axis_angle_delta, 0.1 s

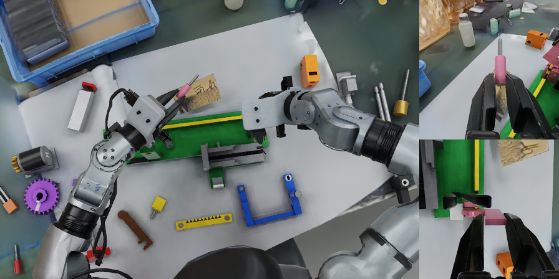R 310 -154 101, 36 29 -89, 93 -15 33, 20. L 366 0 134, 48 -83 -27, -87 -48 -8, 11. Camera 155 4 824, 17 -5 -98, -30 -95 0

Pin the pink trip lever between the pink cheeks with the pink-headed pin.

right position: 0.0 0.0 0.0; rotation: 0.70 0.47 -0.54 0.1; gripper: 0.0
left position: -0.4 -1.5 -0.1; rotation: 0.37 0.08 -0.92 5.4; gripper: 0.0
